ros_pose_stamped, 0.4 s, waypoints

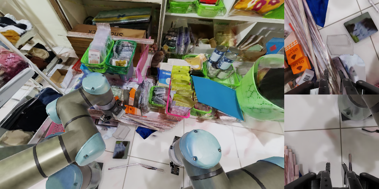R 122 -118 176, 0 0 -100, -99 17 0, 24. L 294 183 157, 2 4 -100, -85 52 1, 20. Camera 81 -1 757, 51 6 -86, 8 -100 -2
right_pose: {position: {x: 0.1224, y: -0.1180, z: 0.1759}, orientation: {x: -0.644, y: 0.765, z: -0.001, w: 0.000}}
right_gripper: {position: 0.0241}
left_pose: {position: {x: 0.2945, y: 0.1832, z: 0.1567}, orientation: {x: -0.489, y: 0.872, z: 0.012, w: 0.016}}
left_gripper: {position: 0.0197}

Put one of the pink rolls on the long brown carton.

right_pose: {position: {x: 0.1222, y: -0.1181, z: 0.1761}, orientation: {x: -0.644, y: 0.765, z: -0.001, w: 0.000}}
right_gripper: {position: 0.0236}
left_pose: {position: {x: 0.3178, y: 0.1135, z: 0.1500}, orientation: {x: -0.587, y: 0.809, z: 0.014, w: 0.021}}
left_gripper: {position: 0.0201}
